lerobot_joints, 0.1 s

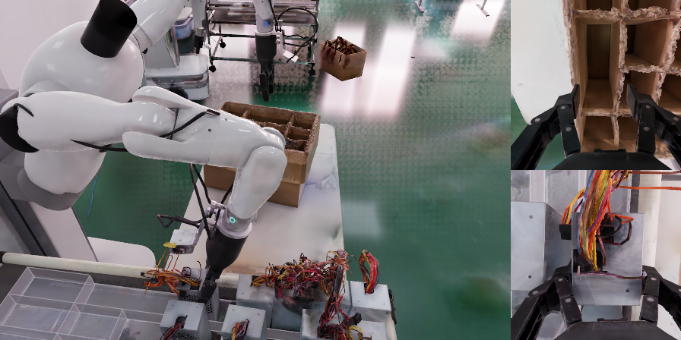R joints 136 -78 -146 39 -41 -92 -84, 333 -284 252, -33 -10 -94, -11 99 -7, 64. L joints -161 38 155 -42 50 87 -62, 367 506 356, 7 1 -100, -12 -99 -1, 56. Camera 541 -732 1029, -14 75 -64, 98 18 0
{"right_j1.pos": 135.7, "right_j2.pos": -77.7, "right_j3.pos": -146.2, "right_j4.pos": 39.4, "right_j5.pos": -41.2, "right_j6.pos": -92.4, "right_j7.pos": -84.2, "right_grip.pos": 65, "left_j1.pos": -161.0, "left_j2.pos": 38.4, "left_j3.pos": 154.8, "left_j4.pos": -41.7, "left_j5.pos": 50.5, "left_j6.pos": 86.6, "left_j7.pos": -61.7, "left_grip.pos": 56}

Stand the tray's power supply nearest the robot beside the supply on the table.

{"right_j1.pos": 136.2, "right_j2.pos": -77.8, "right_j3.pos": -146.1, "right_j4.pos": 39.6, "right_j5.pos": -41.1, "right_j6.pos": -92.7, "right_j7.pos": -84.2, "right_grip.pos": 23, "left_j1.pos": -161.0, "left_j2.pos": 38.4, "left_j3.pos": 154.8, "left_j4.pos": -41.7, "left_j5.pos": 50.5, "left_j6.pos": 86.6, "left_j7.pos": -61.7, "left_grip.pos": 56}
